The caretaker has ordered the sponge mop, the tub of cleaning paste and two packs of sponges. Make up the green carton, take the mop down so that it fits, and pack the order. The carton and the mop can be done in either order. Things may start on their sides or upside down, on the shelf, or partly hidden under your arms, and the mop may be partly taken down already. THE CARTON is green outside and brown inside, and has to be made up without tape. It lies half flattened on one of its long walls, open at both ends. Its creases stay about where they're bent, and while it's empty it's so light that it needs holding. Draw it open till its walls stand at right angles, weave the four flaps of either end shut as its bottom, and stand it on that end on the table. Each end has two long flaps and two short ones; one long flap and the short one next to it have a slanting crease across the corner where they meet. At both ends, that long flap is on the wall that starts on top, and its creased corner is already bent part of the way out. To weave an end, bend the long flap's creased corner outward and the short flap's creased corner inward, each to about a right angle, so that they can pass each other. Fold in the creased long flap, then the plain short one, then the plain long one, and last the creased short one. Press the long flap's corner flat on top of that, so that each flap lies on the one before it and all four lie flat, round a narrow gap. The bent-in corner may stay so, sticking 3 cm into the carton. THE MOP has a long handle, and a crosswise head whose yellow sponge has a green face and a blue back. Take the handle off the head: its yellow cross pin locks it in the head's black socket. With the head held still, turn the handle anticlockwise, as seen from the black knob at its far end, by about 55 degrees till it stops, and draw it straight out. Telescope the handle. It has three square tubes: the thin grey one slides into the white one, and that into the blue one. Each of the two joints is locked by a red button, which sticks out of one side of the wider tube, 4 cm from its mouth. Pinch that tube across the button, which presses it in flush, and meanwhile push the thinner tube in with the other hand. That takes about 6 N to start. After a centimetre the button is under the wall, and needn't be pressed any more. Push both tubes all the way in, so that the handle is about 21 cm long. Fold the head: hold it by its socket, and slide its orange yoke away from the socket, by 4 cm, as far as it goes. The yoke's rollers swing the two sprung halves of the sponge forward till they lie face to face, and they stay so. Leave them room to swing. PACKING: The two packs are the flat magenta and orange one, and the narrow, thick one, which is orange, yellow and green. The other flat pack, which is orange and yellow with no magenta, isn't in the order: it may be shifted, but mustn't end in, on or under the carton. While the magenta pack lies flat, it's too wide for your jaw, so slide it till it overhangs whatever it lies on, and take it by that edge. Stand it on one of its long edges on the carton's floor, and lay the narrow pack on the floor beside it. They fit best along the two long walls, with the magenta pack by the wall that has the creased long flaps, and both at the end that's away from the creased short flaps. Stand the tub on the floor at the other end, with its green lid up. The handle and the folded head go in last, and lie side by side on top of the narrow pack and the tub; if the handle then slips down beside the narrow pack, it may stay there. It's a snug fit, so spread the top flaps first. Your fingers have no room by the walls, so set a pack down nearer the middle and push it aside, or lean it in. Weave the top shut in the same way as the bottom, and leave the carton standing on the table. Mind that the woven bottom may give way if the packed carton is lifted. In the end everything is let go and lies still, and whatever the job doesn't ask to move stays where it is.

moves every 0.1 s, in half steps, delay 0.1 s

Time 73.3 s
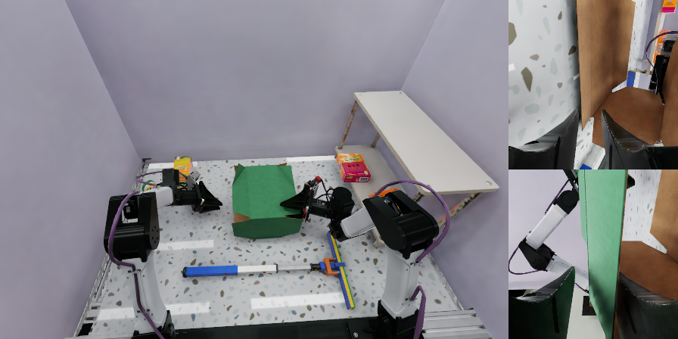C547 R521669364405499531498600498038 L466689380581547535547412507027

R491506517502500498482
R493500518500500498475
R495496516500500498486
R495496516502500498483
R495502512500500498492
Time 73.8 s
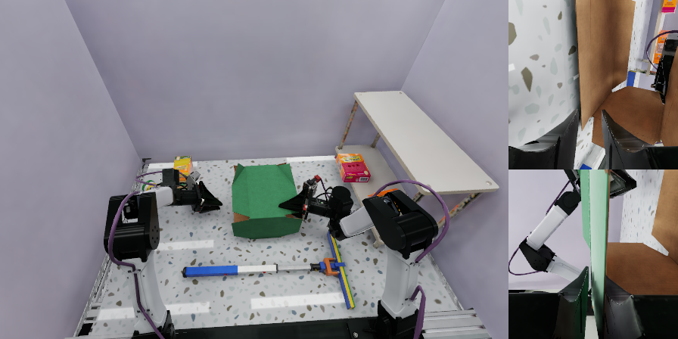C547 R520668365405498531498600500003 L466689380581547535547412507027

R495506512
R495508510
R495508512
R495508510
R495508510
R498508508
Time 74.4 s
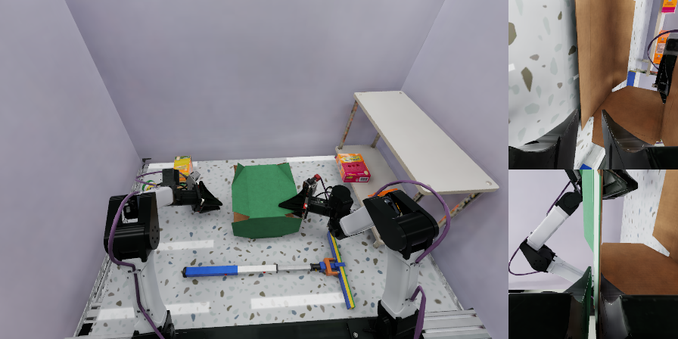C547 R520668366405499531498600499002 L466689380581547535547412507027

R498508506
R500508504
R500506502
R500506500
R500506500
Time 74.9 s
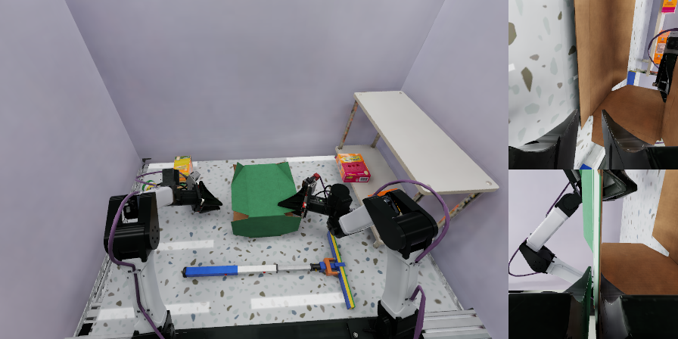C547 R520668367405499531499600500002 L466689380581547535547412507027

R502506500
R500506500
R500506500
R500506498
R502506500
R502506500
R502506500
R500504498
R502504498 L520520499
R502502498 L538538498502498500500
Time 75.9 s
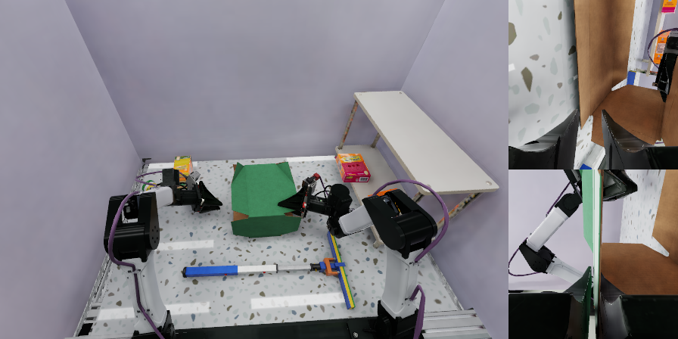C547 R520668367405499531498600500002 L466689380581546535548412506027

R500500498 L556556496
R500502498 L567572488
R500502498 L557564494494496500500
R502502498 L544558501494494502500
R500502498 L538546500492492501500
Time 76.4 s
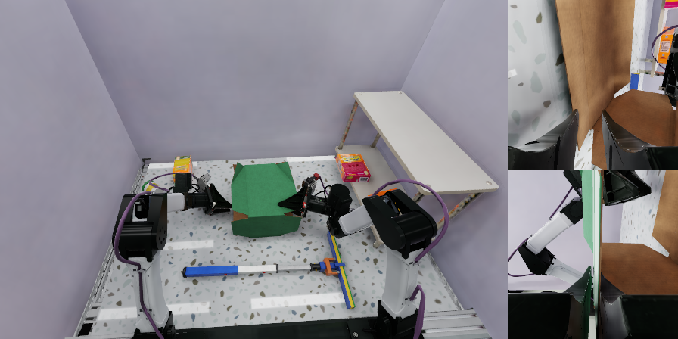C547 R520668367405499531498600500002 L477694381582545536548412500027

R500502500 L540538497490492501500
R502502500 L528520494488494501500
R500502498 L521506489488494501500
R500502498 L507508488488494501500
R502502498 L499508492490494501500
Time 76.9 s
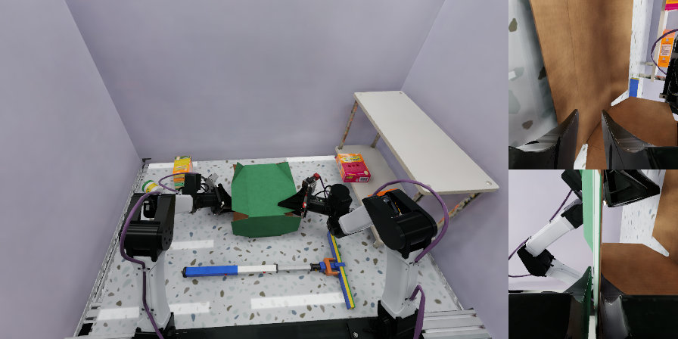C547 R520668367405499531498600500002 L483694381582545536548412502027

R500502500 L471496490492496501500
R500502498 L443482486494496502500
L419470487494496502500
L416454501512500507500
L429444514527506512500
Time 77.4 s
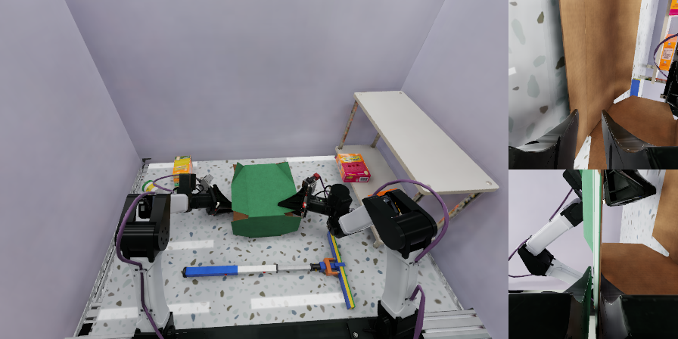C547 R520668367405499531498600500002 L473693381579548539550413507027

L459446521541512515490
L475452522545514519490
L478460527547512519487
L474460534551510521493
L471458544555508523492
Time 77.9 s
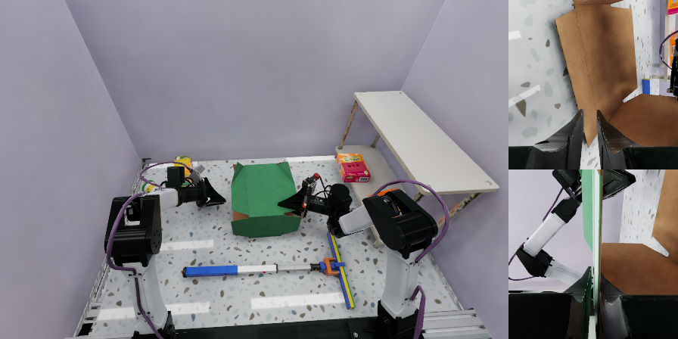C547 R520668367405499531499600500002 L469687385577546544557419484012

L469454552559506526500
L468452558561504526500
L470450562562502528500
L474450565562502528493
L478448567562502528493
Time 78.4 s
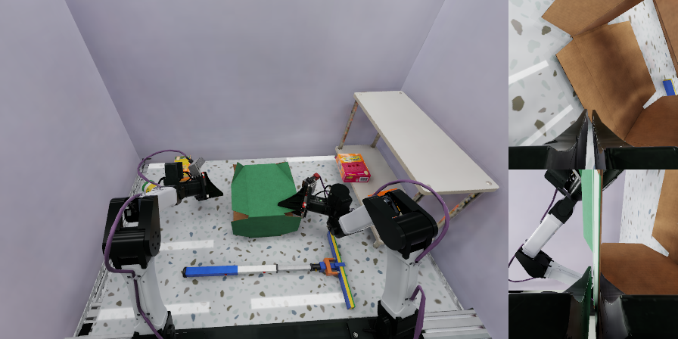C547 R520668367405499531499600500002 L467683391575542552564433462004

L486444569564502528500
L494444570564502528500
L502446568562502528500
L506446568562502528500
L508450565559502526500
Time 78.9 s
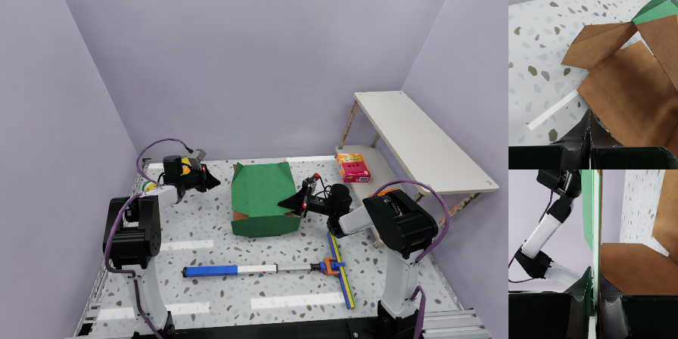C547 R520668367405499531499600500002 L465676401571534562570458443000

L506460561553502523500
L501472552545500519500
L497486542531498514500
L498500536523498513500
L500508532519498511500
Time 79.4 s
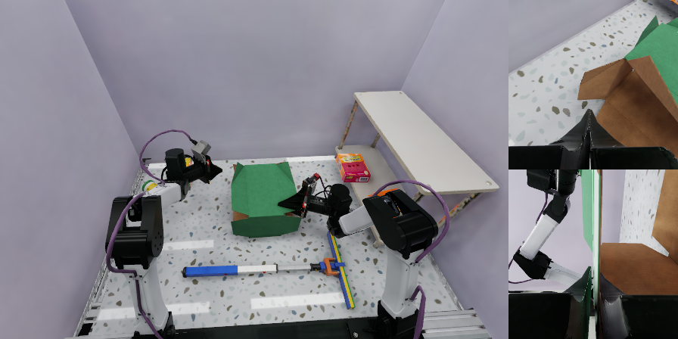C547 R520668367405499531499600500002 L467667408569523568572482433000

L502510532519498511500
L502510530519498511500
L502508532519498511500
L500504532517498509500
L500506526514498507500
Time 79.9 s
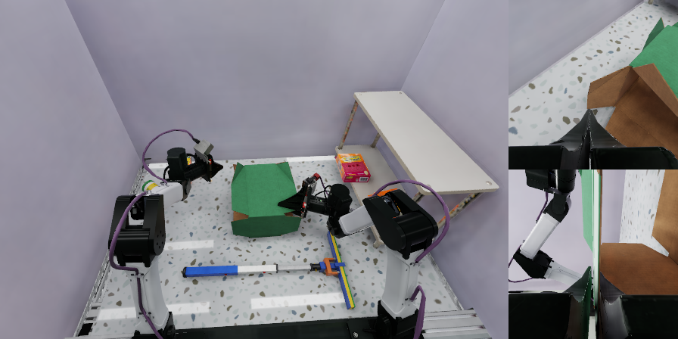C547 R520668367405499531499600500002 L467666412569520570572493431000

L499512520510496505500
L499516516506496504500
L499520514
L497522512
L497522512
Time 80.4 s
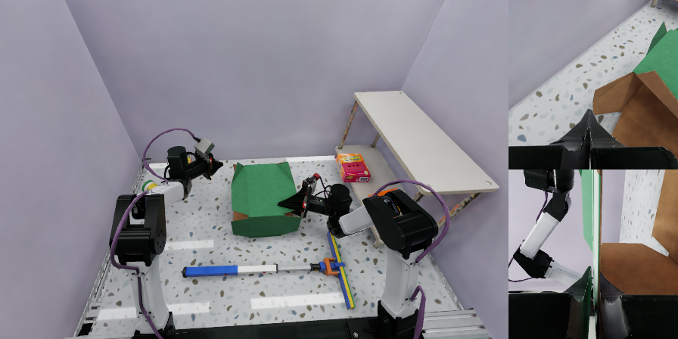C547 R520668367405499531499600500002 L468664413569517571572498430000

L497520510
L500514508
L500502504
L500494502
L500492502
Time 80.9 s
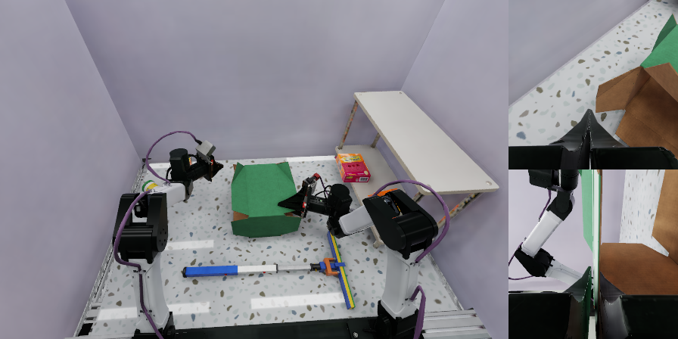C547 R520668367405499531499600500002 L467668414567519571573498432000

L500494500
L500496500
hold
hold
L519486519
L540476539
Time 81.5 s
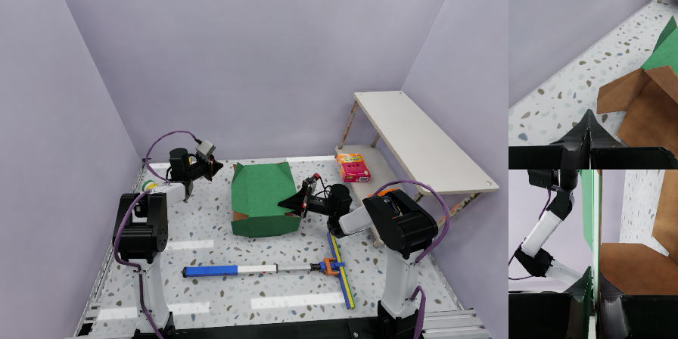C547 R520668367405499531499600500002 L467666415567518572573499432000

L557468556
L550492539490500499500
L547530525484498499500
L539558514480496499500
L528576504480496499500
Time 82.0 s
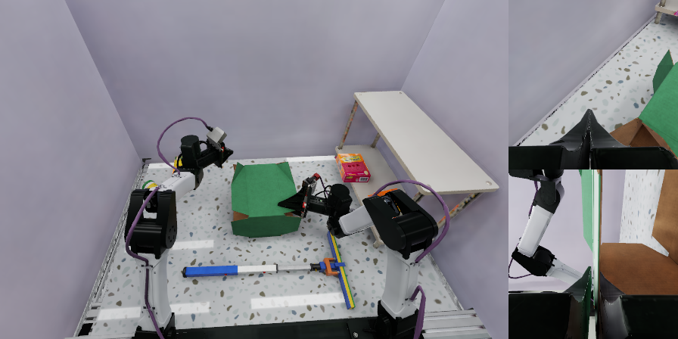C547 R520668367405499531499600500002 L479658424569513571571505430000

L514580495482494497500
L509576483484496497500
L504572474488496497500
L493568453488498497500
L484558437488498497500
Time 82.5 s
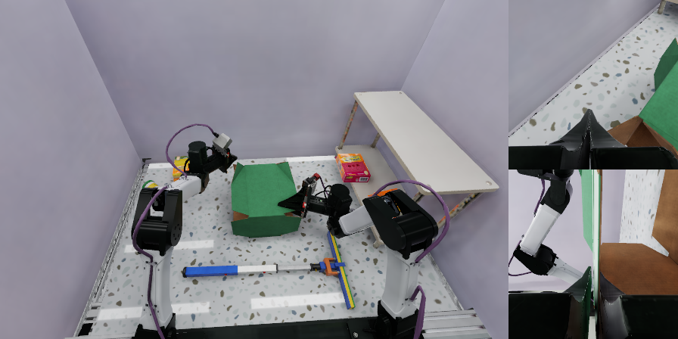C547 R520668367405499531499600500002 L481667423568516572572502431000

L488552435490498497500
L494562432484498497500
L501548444490500497500
L505530450494500496500
L509514454
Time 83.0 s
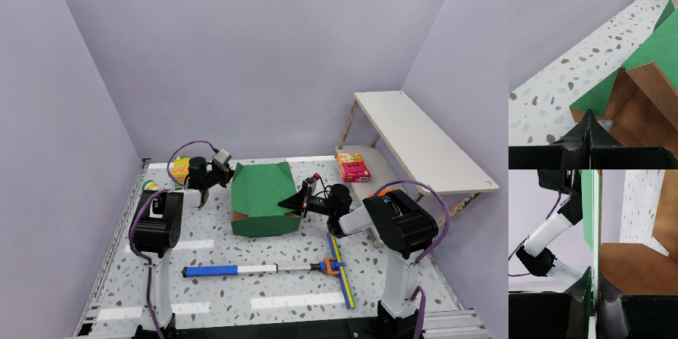C547 R520668366405499531499600500002 L480679414568520571573500431000

L515504457
L512492467
L505480476504498496500
L468440474504498496500
L434410464502496496500
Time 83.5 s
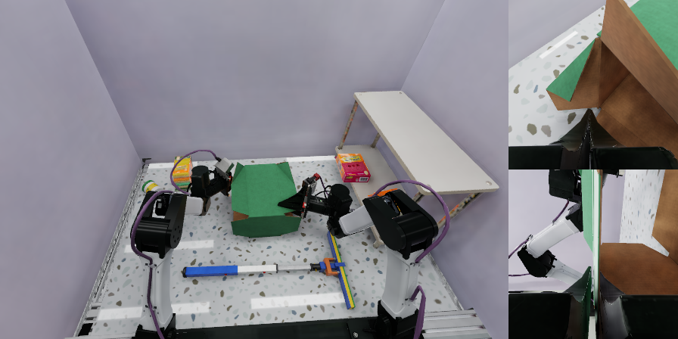C547 R520668366405499531499600500002 L482684409568520570572499430000

L442400460496508504500
L452406465487520513500
L480436467477532521500
L500462464468540526500
L503478452462540528500
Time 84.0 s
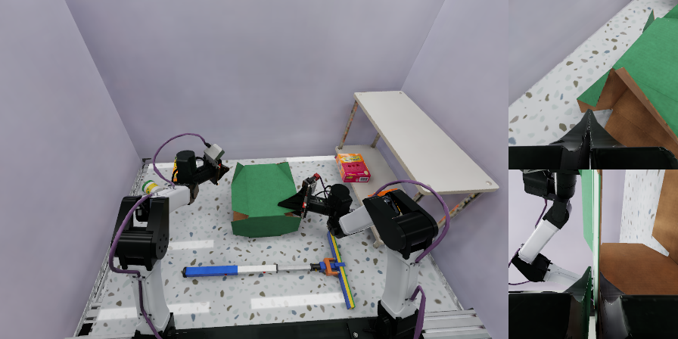C547 R520668366405499531499600500002 L475665409570523567568505427000

L498486444458540527500
L513502447463530518500
L531526450465520510500
L552546443466512502500
L568540444468508500500
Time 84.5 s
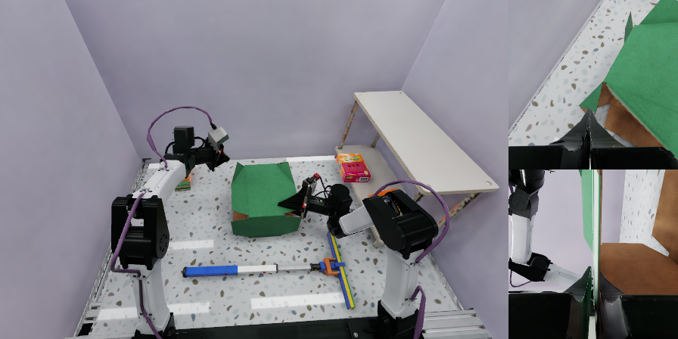C547 R520668366405499531499600500002 L477655407575538553555507417000

L575534447476506499500
L569538448480502499500
L541536456482498499500
L518528465484496497500
L482502463486496497500
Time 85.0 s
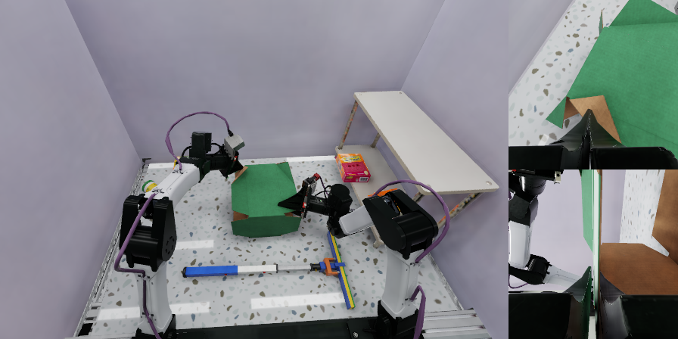C547 R520668366405499531499600500002 L489660403577541549552504415000

L454486459486498497500
L431476452486498497500
L415468449486500497500
L435474422488502497500
L468484400490506495500
